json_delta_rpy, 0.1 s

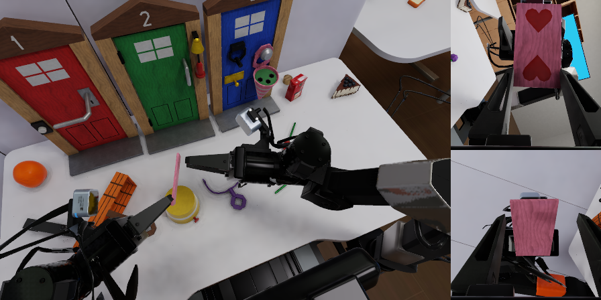R 264 59 289, 36 93 12, 35 -1 -94, 62. L 217 118 277, 37 -92 12, -34 -2 94, 44. Camera 66 70 677, 46 -16 -88, -34 -94 0

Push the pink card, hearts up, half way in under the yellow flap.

{"right": {"position": {"x": -3.4, "y": -7.4, "z": -0.9}}, "left": {"grip": 0.00}}
